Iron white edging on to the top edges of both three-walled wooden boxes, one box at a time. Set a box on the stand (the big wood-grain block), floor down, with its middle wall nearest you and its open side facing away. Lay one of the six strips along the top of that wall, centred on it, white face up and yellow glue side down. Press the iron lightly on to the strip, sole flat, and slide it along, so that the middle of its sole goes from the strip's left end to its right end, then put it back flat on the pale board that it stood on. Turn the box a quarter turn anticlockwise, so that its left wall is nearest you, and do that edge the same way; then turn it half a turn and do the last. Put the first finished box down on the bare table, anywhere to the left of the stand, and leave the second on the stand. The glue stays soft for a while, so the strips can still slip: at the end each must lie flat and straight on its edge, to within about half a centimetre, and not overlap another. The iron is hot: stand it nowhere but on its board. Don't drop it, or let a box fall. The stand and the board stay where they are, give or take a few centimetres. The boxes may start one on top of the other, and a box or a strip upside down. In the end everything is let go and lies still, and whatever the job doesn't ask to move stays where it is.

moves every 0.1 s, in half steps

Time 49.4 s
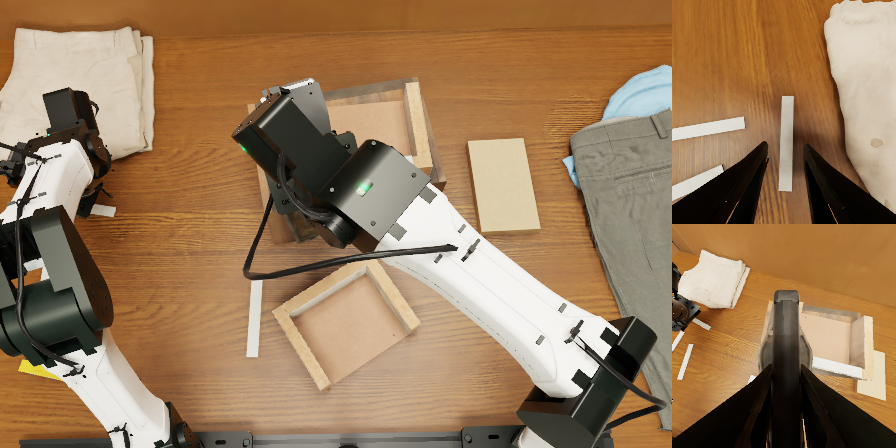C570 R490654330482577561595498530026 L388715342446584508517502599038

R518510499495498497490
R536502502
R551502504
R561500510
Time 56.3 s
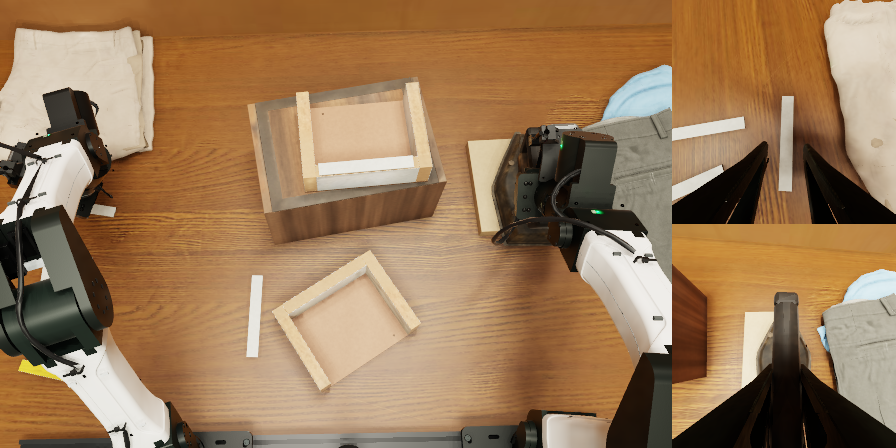C570 R577698341509577563600491497026 L388715342446584508517502599038

R463510496495484518528
R474506497495484518528
R470502498497484519522
R465496500499486519500
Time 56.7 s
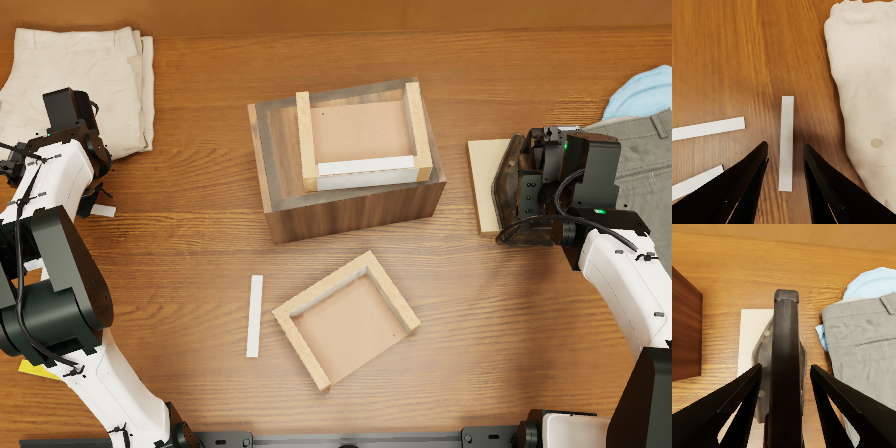C570 R579699341509578562600490498053 L388715342446584508517502599038

R457434508507484519500
R457374516518484518500
R442338508522484519500
R424332490520484519500
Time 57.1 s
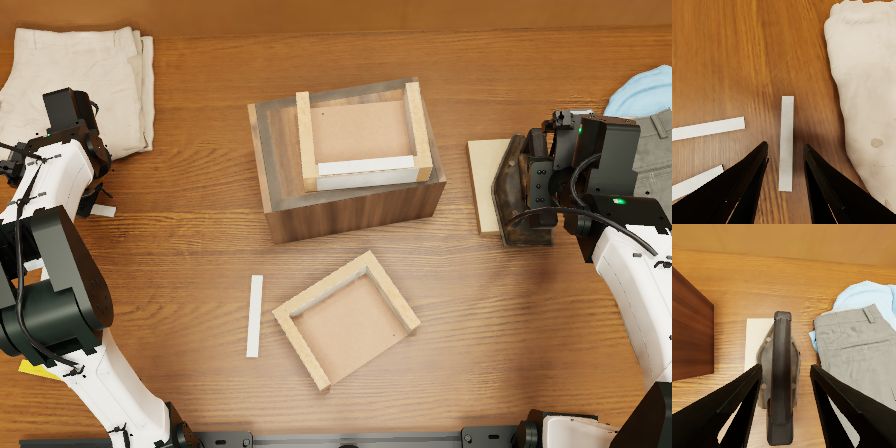C570 R578685341508577563600490499053 L388715342446584508517502599038

R389368488503486518500
R357394501491488519500
R346396512488492518500
R351398511486498516500
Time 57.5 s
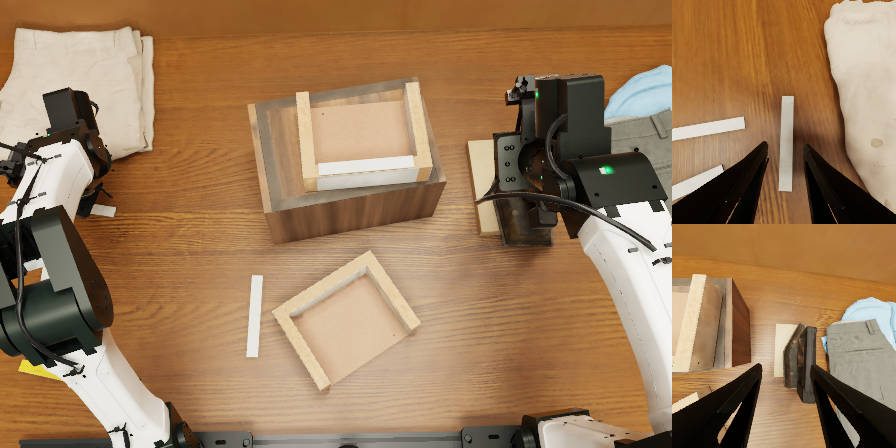C570 R559668340505582558599490506053 L388715342446584508517502599038

R353394508488502518500
R353392508490502517500
R344416513495502520500
R335442517498502521500
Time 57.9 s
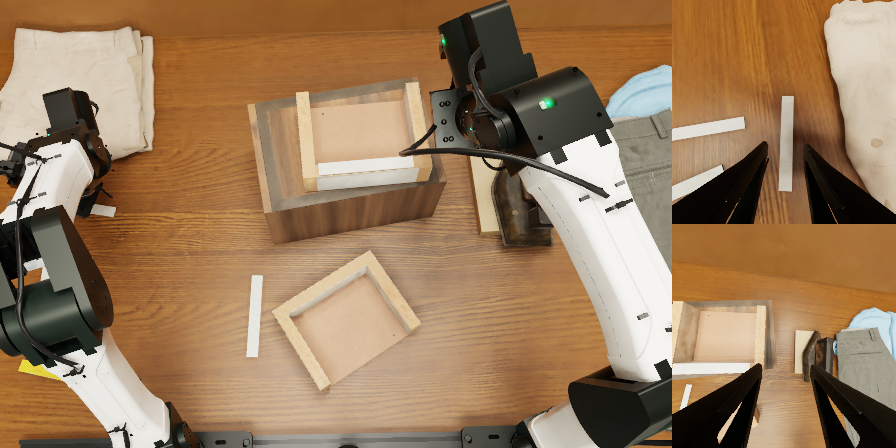C570 R537652344505584554599489508053 L388715342446584508517502599038

R329486521500502523500
R329516527505502524500
R335540528506502523500
R338548529511502524500
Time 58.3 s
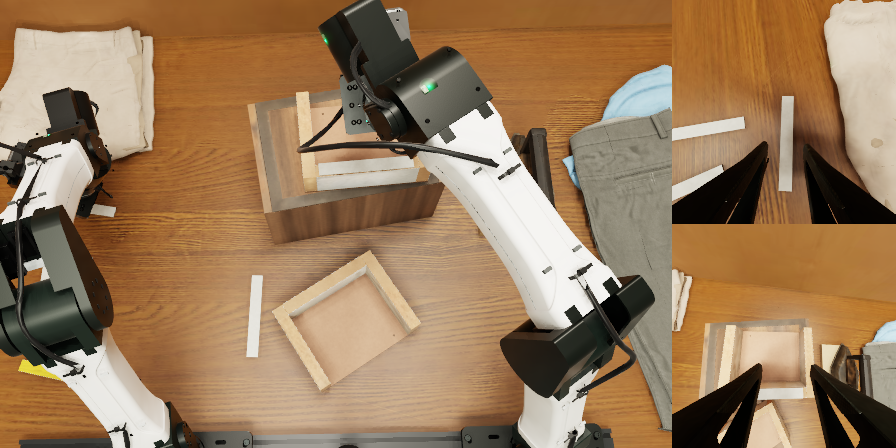C570 R512655352502580560599492508053 L388715342446584508517502599038

R347550524508500523500
R354548520508498521500
R386554509500498515500
R417562494493498510500
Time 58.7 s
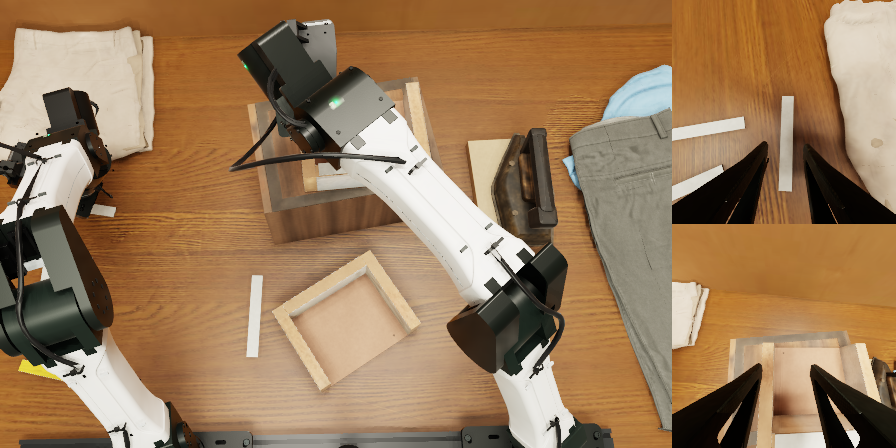C570 R494665358501575566600493507053 L388715342446584508517502599038

R446540486491498511500
R460514482491496513500
R465500479492496515500
R465498479492494515500
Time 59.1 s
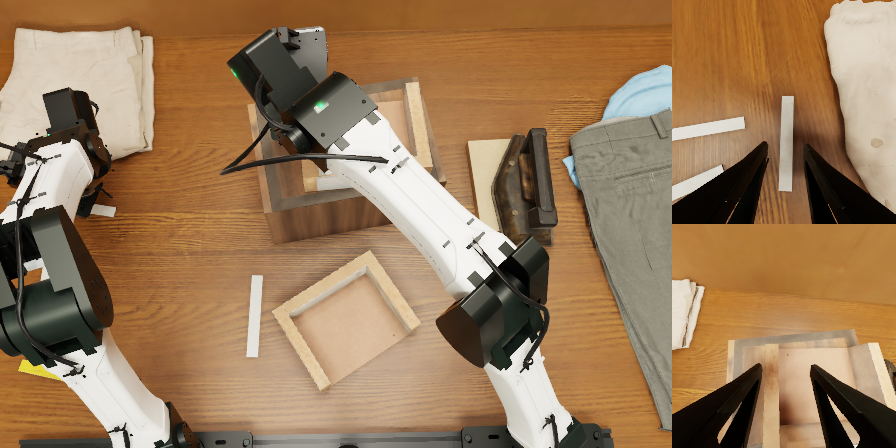C570 R492668359503575566600492505053 L388715342446584508517502599038

R464504477492494515500
R466506476489492513500
R469506478489492513500
R474506482491492511500
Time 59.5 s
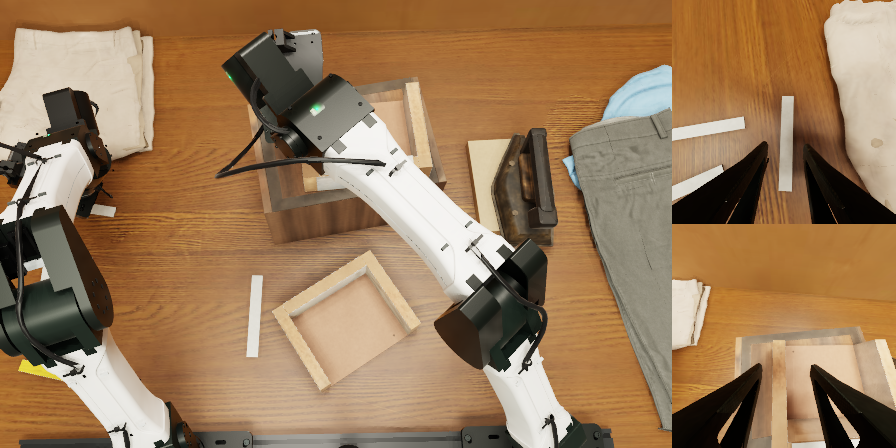C570 R490668357499576565600496506053 L388715342446584508517502599038

R482506488494494508500
R490504493495496504500
R495504495
hold
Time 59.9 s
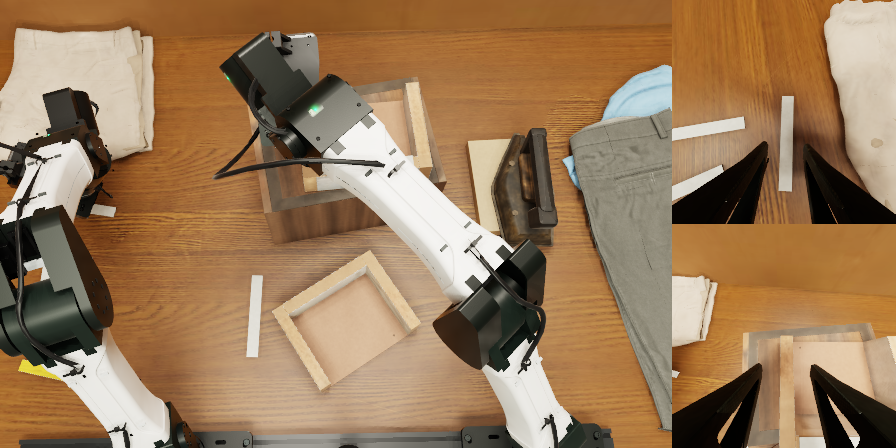C570 R488669356496578562600499508053 L388715342446584508517502599038

hold
hold
hold
R504504501505500503500
R506506500507500504500
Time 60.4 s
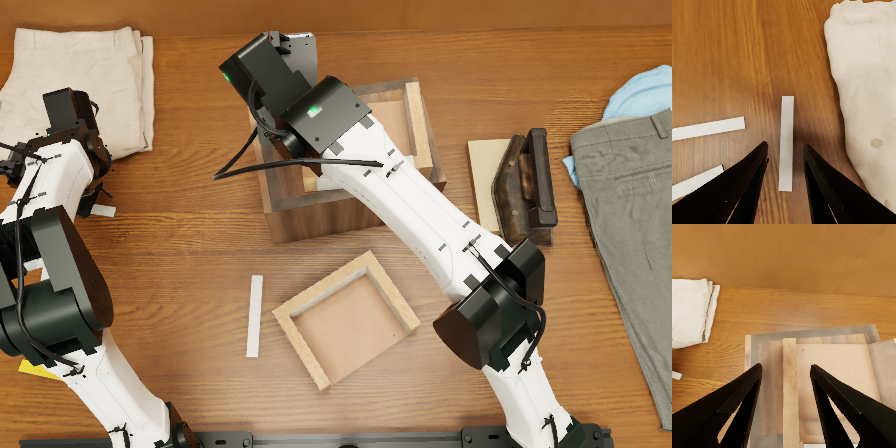C570 R487671357495577563600500508053 L388715342446584508517502599038

R513528494
R515526494503500503500
R513530496502500501500
R514538498499500498500
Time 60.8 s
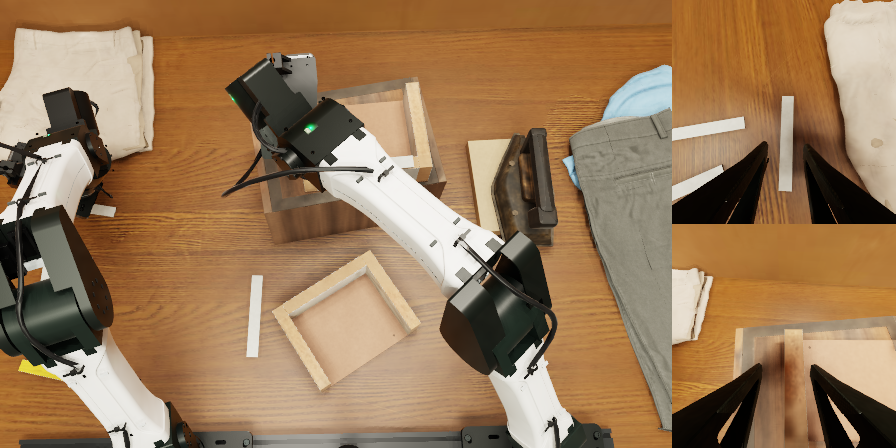C570 R486681357495577563600500508053 L388715342446584508517502599038

R514522498
R514502498
R514494498
R514492498
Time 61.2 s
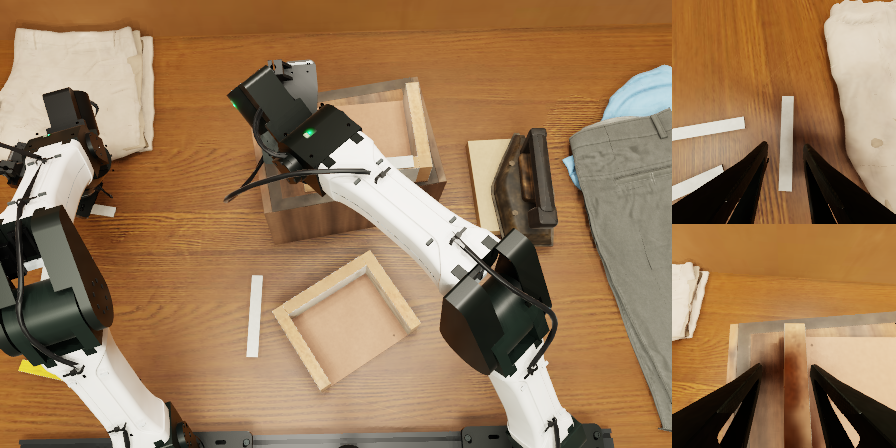C570 R487683357495578563600499508053 L388715342446584508517502599038

R514492498
R512490499
R510486497
R506480498
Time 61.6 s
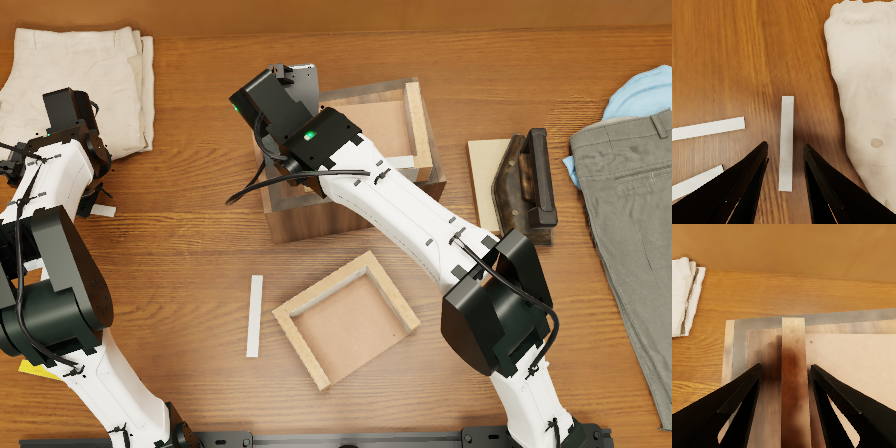C570 R487684356496578562600499508053 L388715342446584508517502599038

R504482501
R502488501
R502496501
R502504501
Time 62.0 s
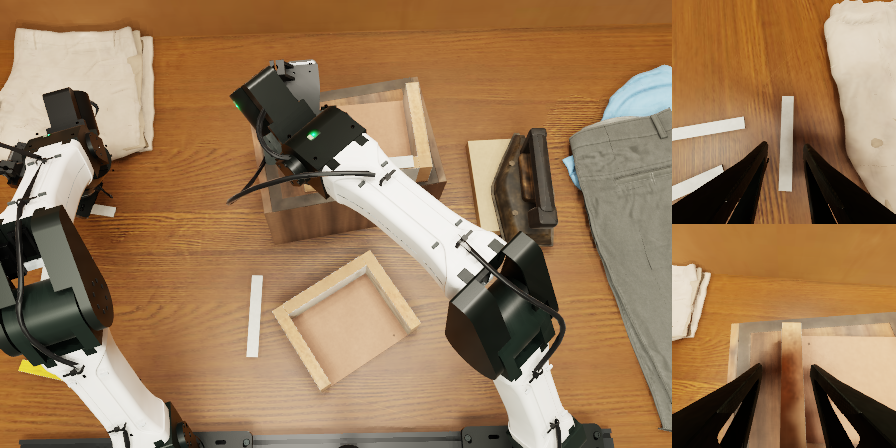C570 R487682356495577563600499509053 L388715342446584508517502599038

R502504501
R502504501
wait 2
R502502501498500501460
R500502500498500501460
R500502500500500500468
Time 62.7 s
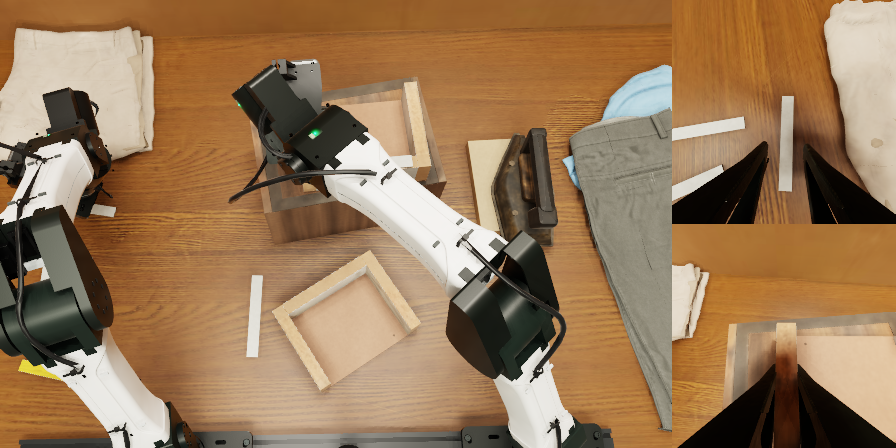C570 R488682357495577563600499509018 L388715342446584508517502599038

R498502499500498500483
R498502499500498500483
R498502499500498500483
R493458504503500503490 L494518502
R488414510508500508490 L487534506
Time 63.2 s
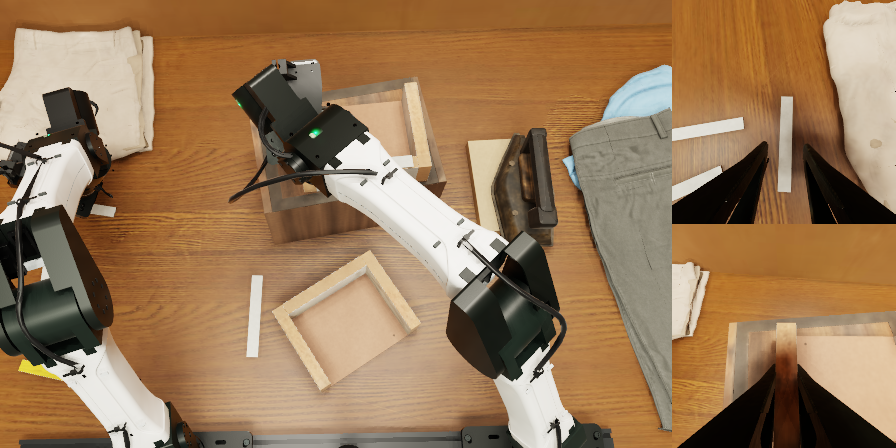C570 R488681356495579562600500509018 L387716343446584509516501599038

R490378503513490509490 L488550503
R493360504520484511490 L495558497
R506420477510462499490 L502550493
R514454461507444496490 L504546486493502498500
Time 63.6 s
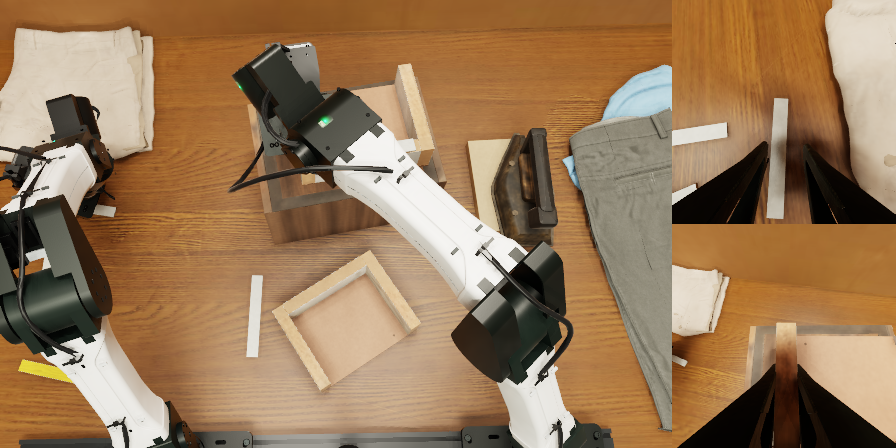C570 R487671354485578561598503521018 L385722345445583509515499599038

R519464451509428493490 L506534484493502498500
R517472450508420492490 L506526486493502498500
R512470453510414493490 L504520486494502500500
R510466454511412495490 L505518488
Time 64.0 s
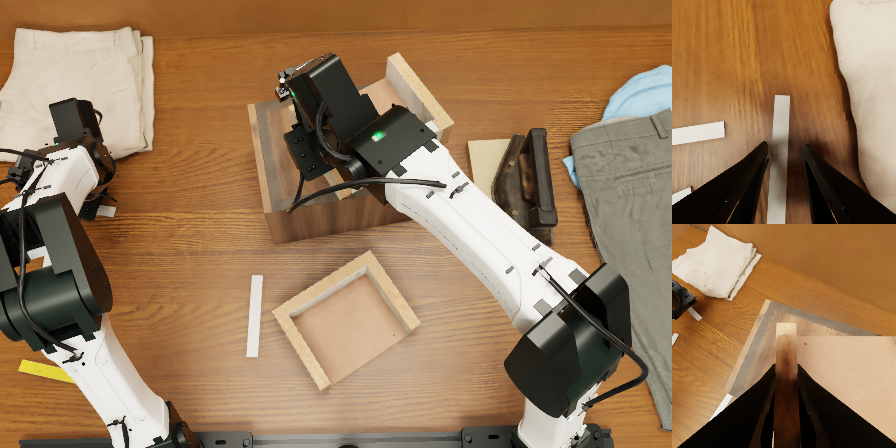C570 R491672346466580550584501554018 L385723344445583509515500599038

R512462455512410499490 L505518488
R515460456515408502490 L505518488496502499500
R515458465516406504490 L504514491
R512454476518404505490 L502508493
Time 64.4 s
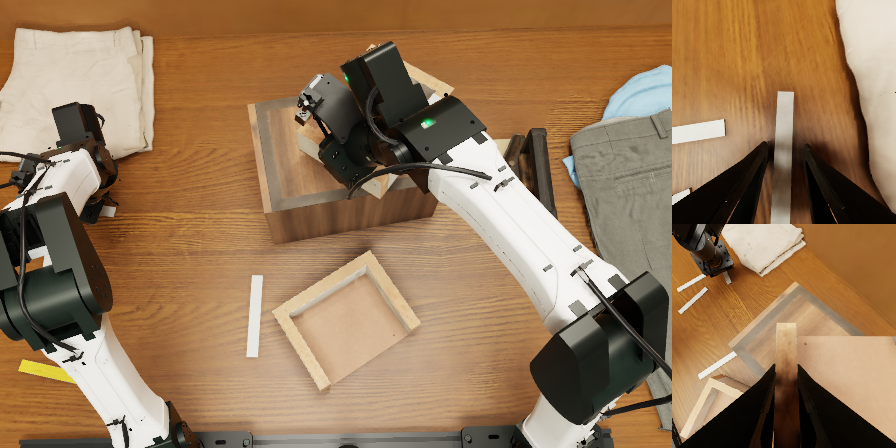C570 R498673340451581531556502583018 L386725343446583508516501599038

R513452480521404509490 L501504498
R512448490524402512490 L501504496
R512464492522408512490 L503504495
R512478497520412513490 L503504495
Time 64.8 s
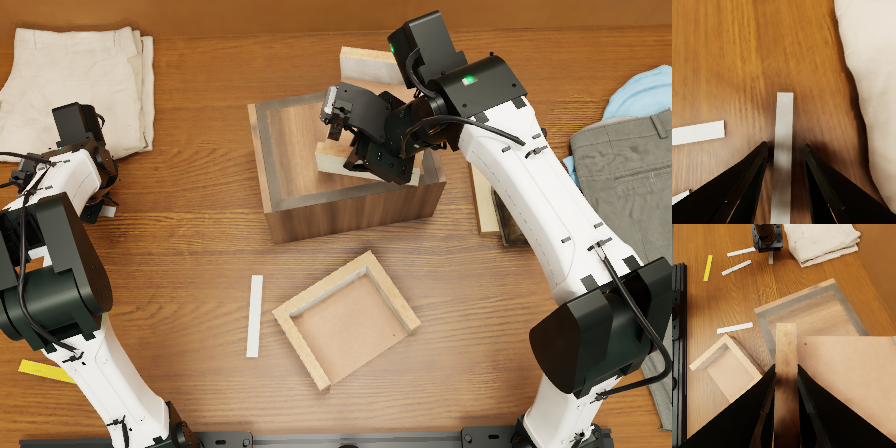C570 R505670336442581506517505598018 L385725343445583508516501599038

R501514496516434512490 L503504495
R495546495512452513490 L503504497
R488552495509470510490 L503504497
R490554494502482508490 L503504497
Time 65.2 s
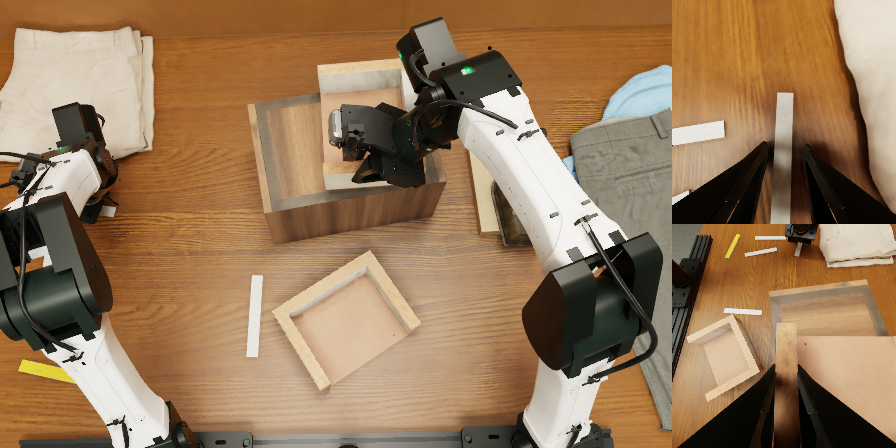C570 R506678334441580496495501600018 L385725343445583508516501599038

R490538501502490508490 L503504497
R490528501500494508490 L503504497
R490514501500496508490 L503504497
R493510498497496505490 L503504497
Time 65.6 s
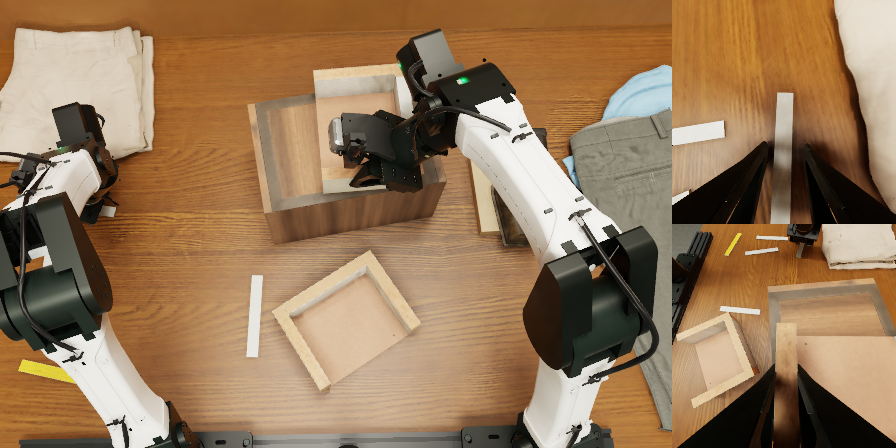C570 R505682335438578496493500600018 L385725343445583508516501599038

R497508497 L503504497
R497508497 L503504497
R497508497 L503504497
R497508497 L503504497
R497508497 L503504497
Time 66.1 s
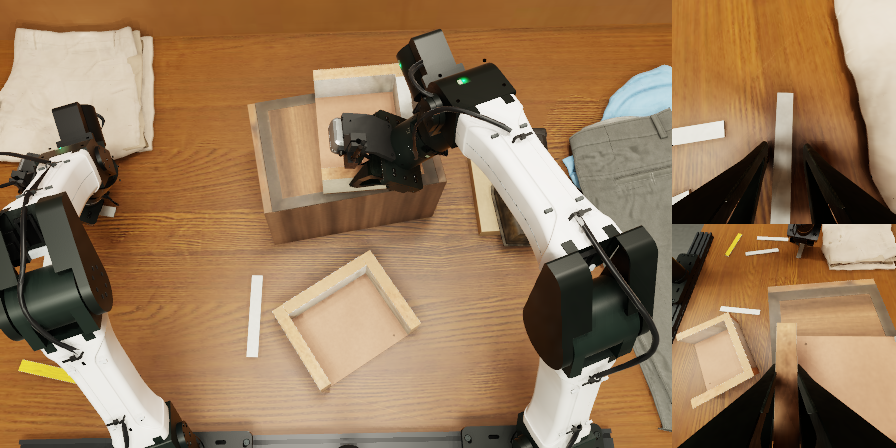C570 R505682335438578496492499600018 L385725343445583508516501599038

R498508499 L503504497
R498508499 L503504497
R498506499 L503504497
R500506500 L503504497
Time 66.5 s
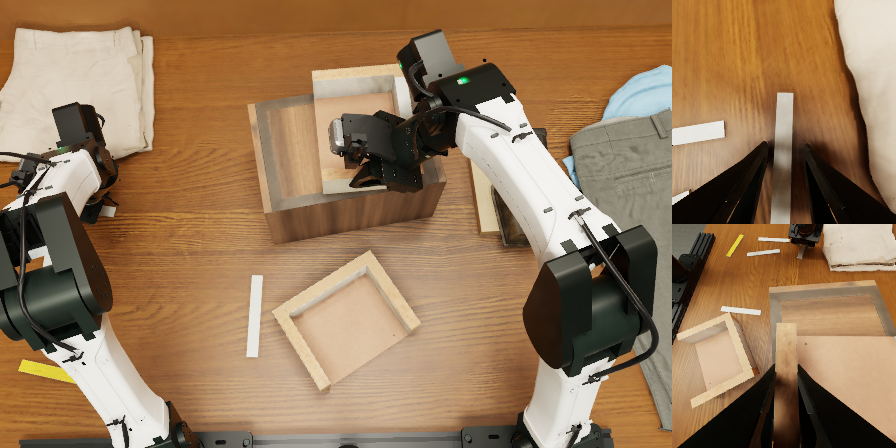C570 R505682335437578495492500600018 L385725343445583508516501599038

R501506502 L503504497
R501506502 L503504497
R499506502 L503504497
R501506502 L503502497
R501504502500500500539 L503504497498502499472
R501502502500500500539 L503504497498502499472
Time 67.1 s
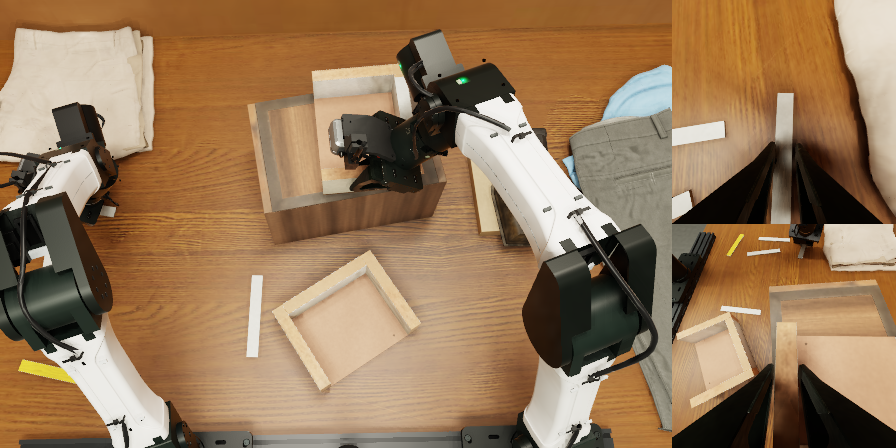C570 R505683335437578494491500600042 L385725343445583508516501599020

R500500500499502498527 L503504497498500499488
R500490500 L503504497499500496494
R502440508507504502500 L504502499499500498494
R502396516512504505500 L504502499499500498494
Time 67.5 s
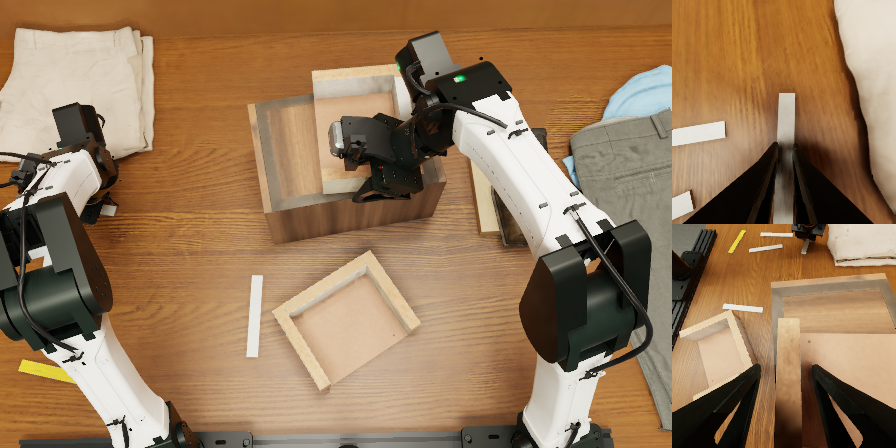C570 R506682335439579493490502600055 L385725343445583508516501599017

R522360519519508507500 L504504499499500498504
R543352511521510507500 L504504499
R570398497513536501500 L500446515508502500500
R580428490512558497500 L495390533516502504490
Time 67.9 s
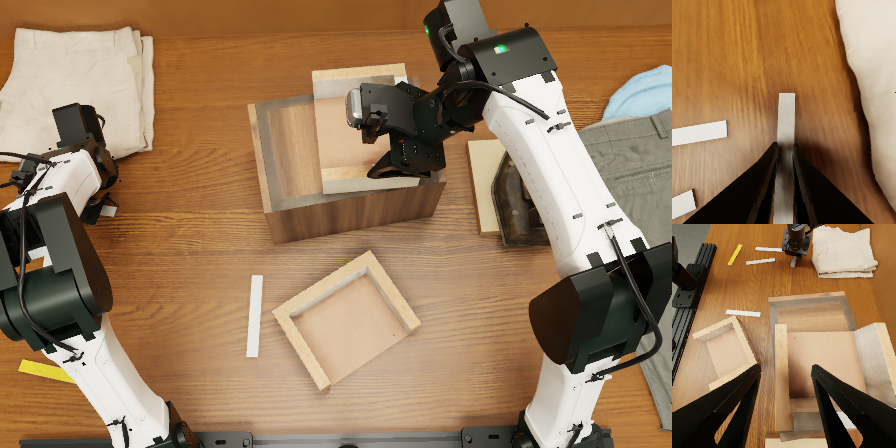C570 R512667336438579502498496600055 L386724342446584506517504599017

R590450479505576495500 L533380522511524501490
R597460481501588496500 L566376519513546501504
R608484492498594499500 L599380512510566499500
R616506499496598501500 L622398513506578498500
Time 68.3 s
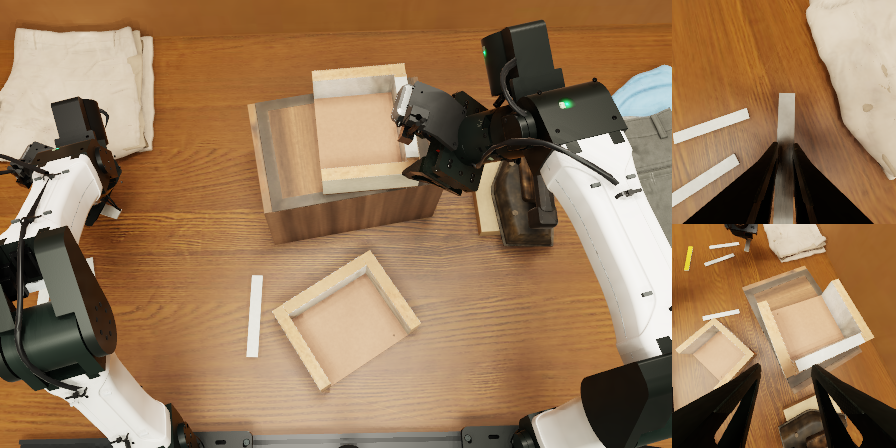C570 R527664335446579529536491593055 L396711340450585517537504593017

R625524502495598505500 L626404519506584498490
R630532503496598509500 L626402519506586498490
R632532502497598511500 L626400519506586498504
R630532503499596513500 L629400516504586499500
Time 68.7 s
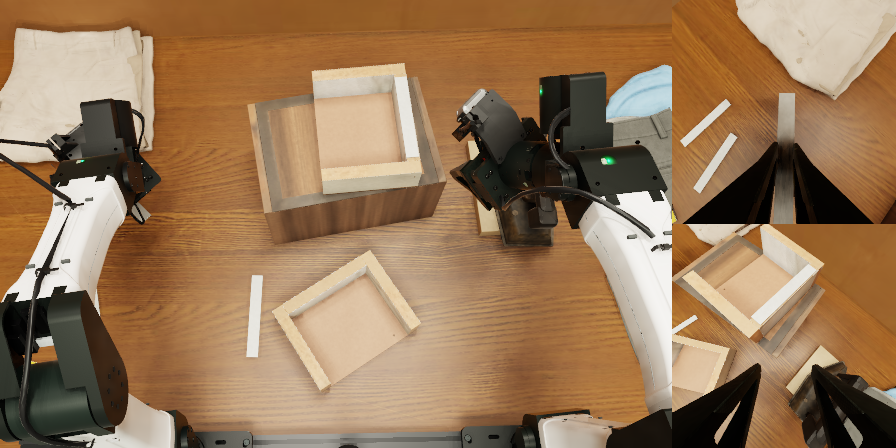C570 R547672337463579549574493567055 L416700340463586534573504568017

R628530504501596512500 L631384523510588499500
R630532503503596512500 L632366534516588500490
R625530502503592512500 L632360534520588497490
R623530501503590512500 L635360529520588497504
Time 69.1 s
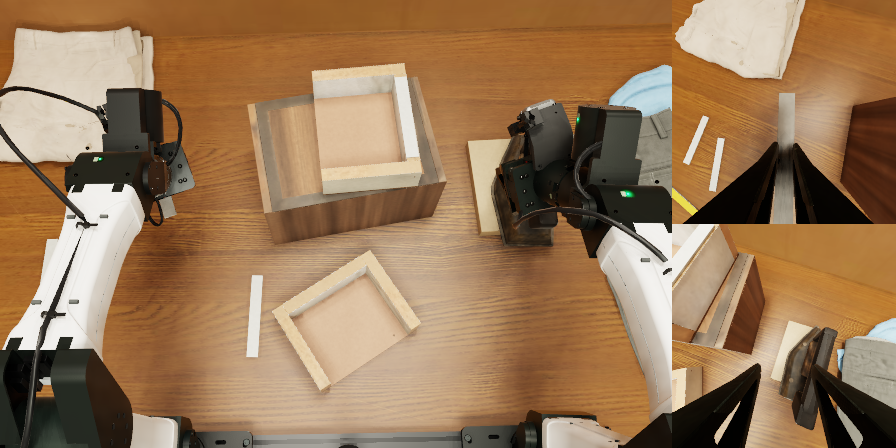C570 R566681339485578561596496528055 L435688341482588544595504531017

R596526500503574510500 L638380519513588494500
R572524498500558508500 L640394517509588495500
R545512496502538506500 L642396516510588493490
R528504496501526504500 L643400514510588493490
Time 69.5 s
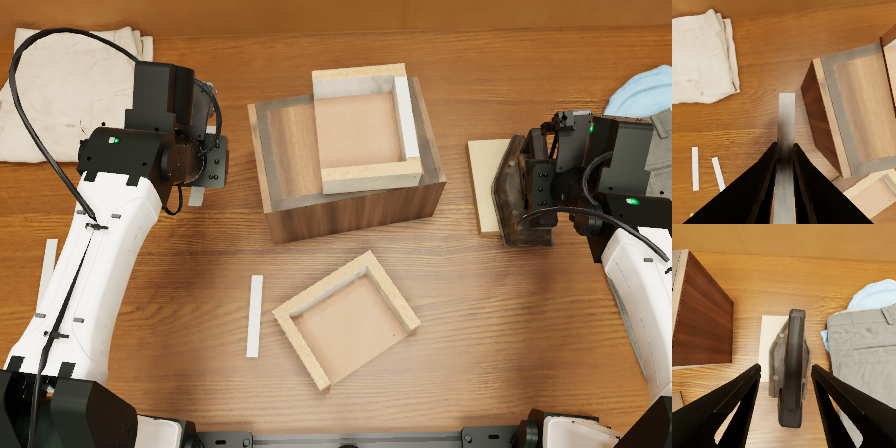C570 R575686339498579561600499505055 L456676341504589545599502487017

R518494497505518503500 L642404510508588492504
R514490498505514503500 L643400506510590491500
R512490499505512503500 L642398504511590489500
R512490497505510503500 L644400501511590489490
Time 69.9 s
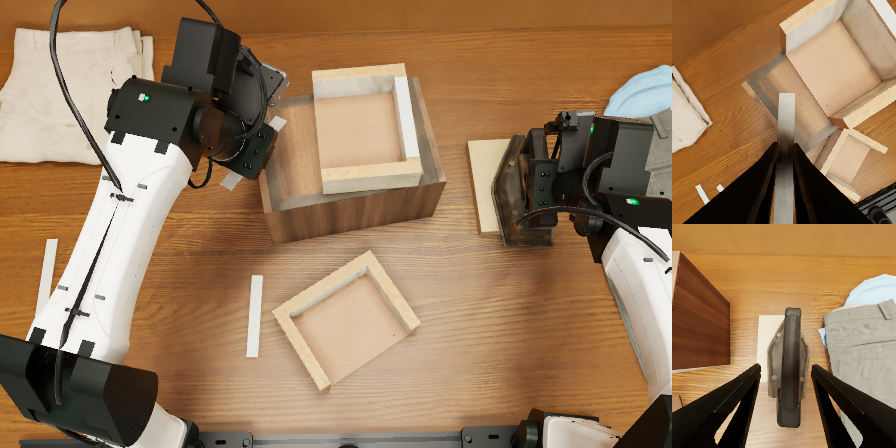C570 R576687339499579561600500502055 L476666340523591534584499446017

R508490498504508501500 L642416493515588486490
R506490498504506501500 L640434488517588485504
R502486499506504500500 L632478467512588484500
R500488500 L627512456510590483500
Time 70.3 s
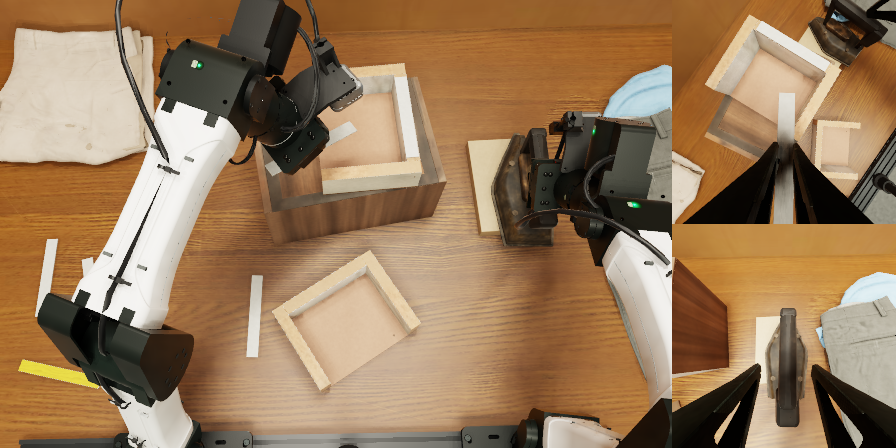C570 R577686339501578562600500498055 L495663337539590520553496415017

R499494498 L616522447513584480490
L607520445517578479490
L583516456513562480504
L564508468510546483500
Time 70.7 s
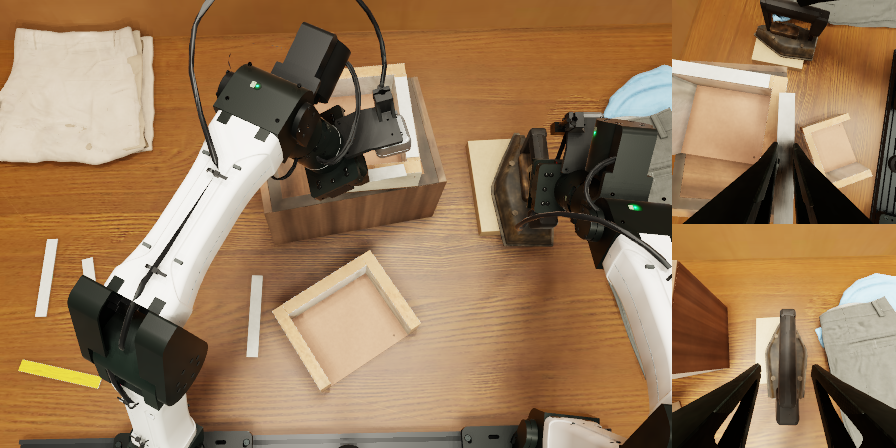C570 R577686338501578563600500498055 L509672330549587507519497402017

L541494482506528486500
L528486490505516488490
L523480494503510489490
L521478494503508489504
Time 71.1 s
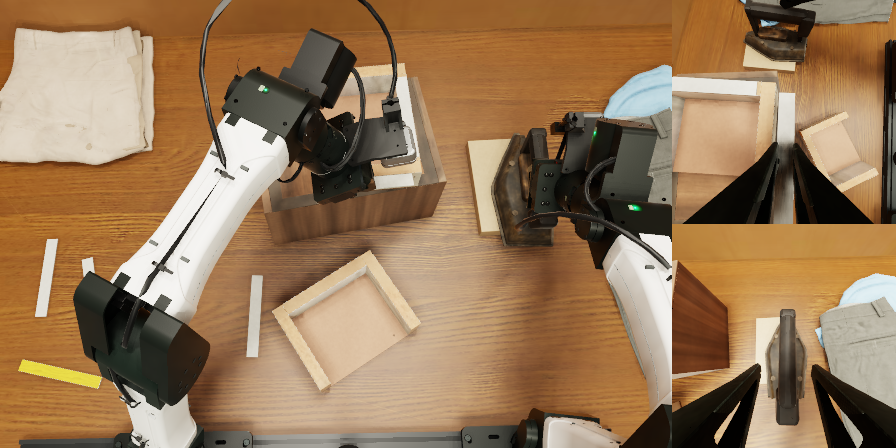C570 R577686338501578563600500498055 L511673329550586504512498401017

L519478495503506489500
L520478497504504491500
L515480496504504491490
L512482497502502493490
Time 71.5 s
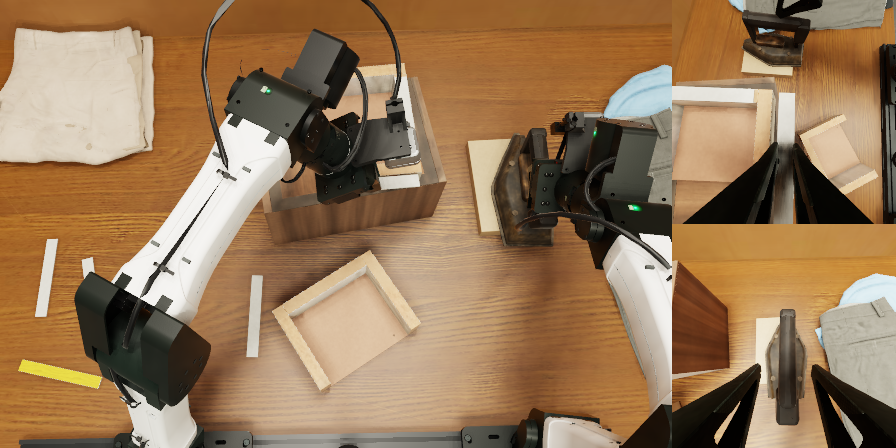C570 R577685338501578563600500498055 L513673328553585503510498401017

L506484500503500495504
L502488501
L501488502
L500488500502500499490
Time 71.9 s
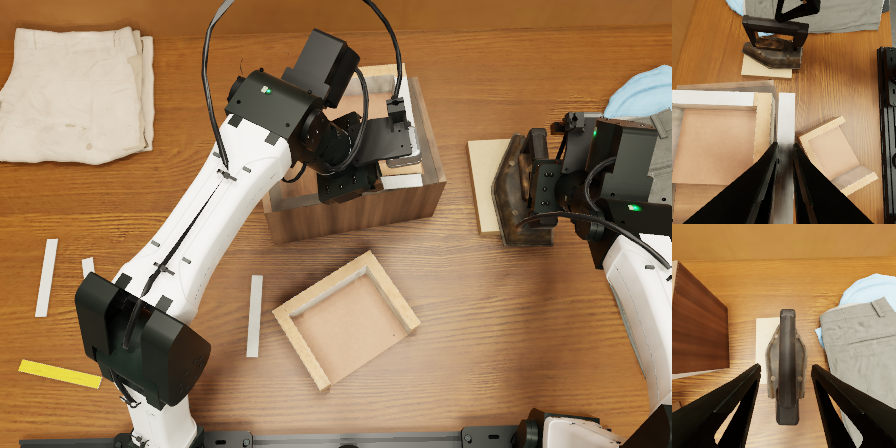C570 R577685338501578563600500498055 L513672328554584503509498400017

L500490500
L500488500502500499504
L498494501
L498496499
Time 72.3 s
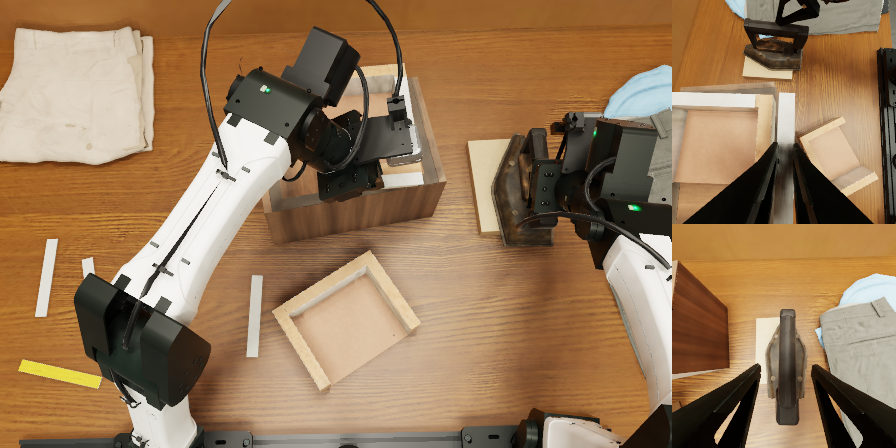C570 R577686338501578563600500498055 L514671329554584504509498400017

L498496501500500500490
L498498501
L500498500502500499504
hold
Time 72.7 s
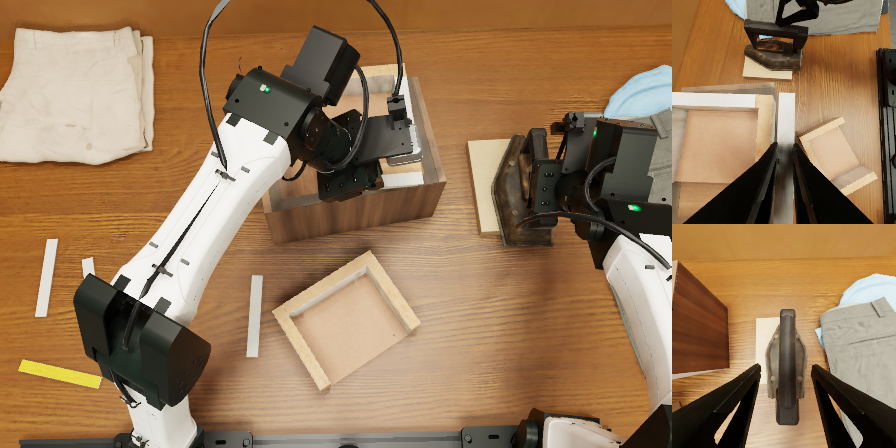C570 R577686338501578563600500498055 L514671329554584504509498400017

hold
R501518502500502500500 L499488525506498498490
R503538503500506500500 L500478550513498496490
R504558507496506499500 L499488556512500497504
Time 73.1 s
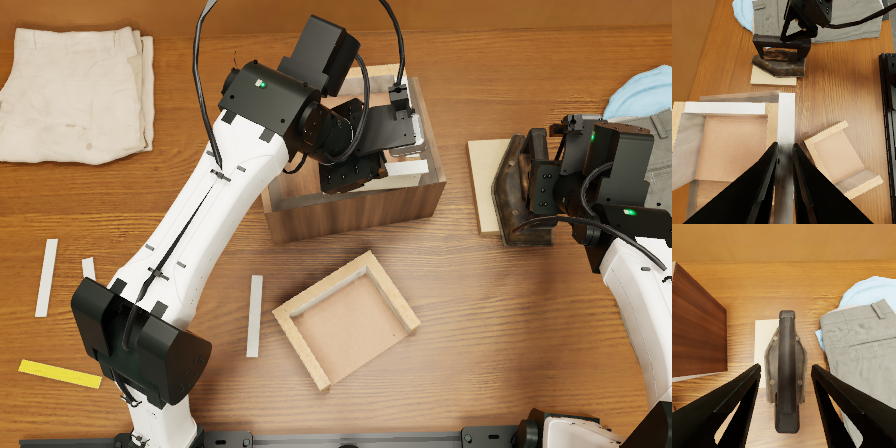C570 R577687339502576565600500497055 L515665332557582509509504401017

R506570513494506500500 L495524549
R504570513492504500500 L487566529490500507500
R500564508490504503500 L486586510484500509490
R501542504492502502500 L488570503486500508490
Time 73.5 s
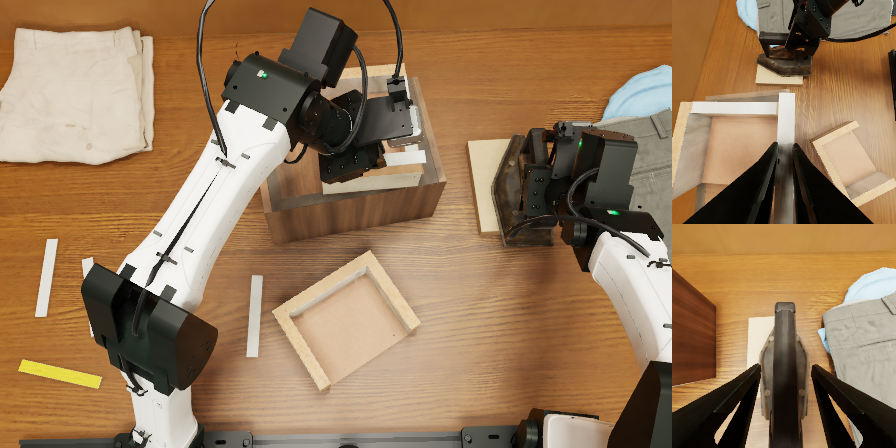C570 R578696342503576565600499496055 L514670335556582508509504400017

R500528500494502502500 L490556501487498506504
R499518498 L491540505493498504500
R499516498 L491538505493498504500
R500516500 L491532505493498504490
